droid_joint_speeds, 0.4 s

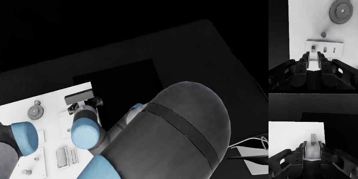R joints -153 -53 123 -201 -110 21, 525 83 32, 70 -1 -71, -1 -100 1, 25. L joints -183 -83 127 -133 -90 -6, 439 361 80, -1 0 -100, 5 -100 -1, 19. Camera 159 -1 775, 42 -14 -90, -32 -95 0

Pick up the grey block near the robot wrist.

[0.00, 0.00, 0.00, 0.00, 0.00, 0.00, 0.70, -0.08, -0.07, -0.05, 0.12, -0.01, -1.62, 0.78]
